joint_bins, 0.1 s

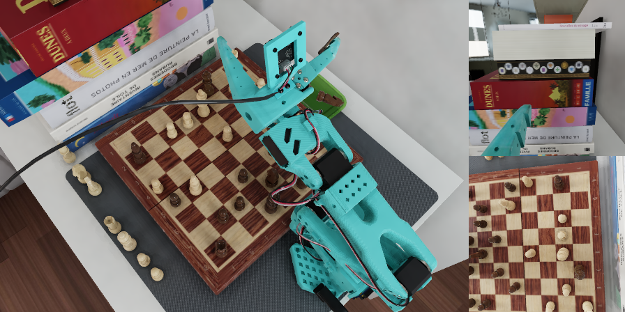R joints 0 -86 69 -2 -88, 191 -11 253, 94 1 35, 1 -100 0, 110. Camera -26 180 559, 34 -29 -89, -64 -77 1

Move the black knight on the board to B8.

128 131 124 149 128 255
